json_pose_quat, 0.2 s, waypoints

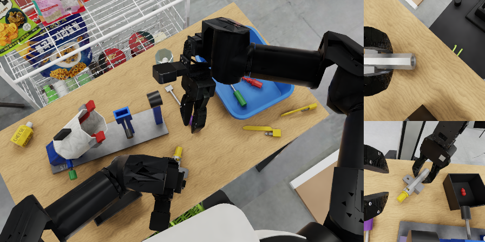R 384 -195 150, -38 43 -82, 90 -4 -43, 36. L 306 -73 17, 10 -11 -99, 73 68 0, 28. Camera 137 6 1077, 28 -19 -94, -57 -82 0
{"right": {"position": [0.384, -0.195, 0.150], "rotation": [0.298, -0.720, -0.627, 0.002], "gripper": 0.036}, "left": {"position": [0.306, -0.073, 0.017], "rotation": [0.068, 0.398, 0.914, -0.029], "gripper": 0.028}}

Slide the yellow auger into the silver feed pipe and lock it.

{"right": {"rotation": [0.298, -0.719, -0.628, 0.002]}, "left": {"position": [0.305, -0.073, 0.017], "gripper": 0.045}}
